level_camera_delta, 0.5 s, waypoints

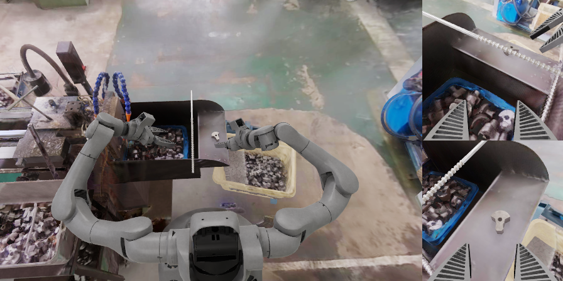R 76 1068 663, -43 80 42, 83 15 54, 72. L -188 1058 677, 64 71 28, 51 -13 -85, 76. Camera 1850, 1 85 53, 100 -2 0

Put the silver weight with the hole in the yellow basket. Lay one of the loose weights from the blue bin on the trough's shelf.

R471487555490511473498 L478537562487529562498
